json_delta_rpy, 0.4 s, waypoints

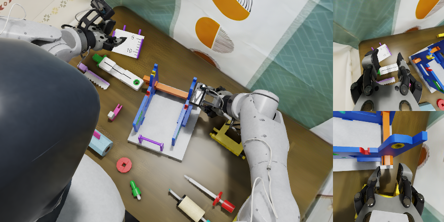R 516 -83 89, 5 69 -73, 96 18 23, 46. L 512 249 203, 79 -21 -57, -26 -97 0, 47. Camera 113 -203 1105, 28 19 -94, 55 -83 0

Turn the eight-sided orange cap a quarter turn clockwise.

{"right": {"position": {"x": -13.4, "y": -5.4, "z": -1.5}, "rotation": {"roll": -5.2, "pitch": -15.5, "yaw": -4.2}, "grip": 0.37}, "left": {"position": {"x": 0.0, "y": -0.2, "z": 0.2}, "rotation": {"roll": 0.0, "pitch": -0.1, "yaw": 0.0}}}
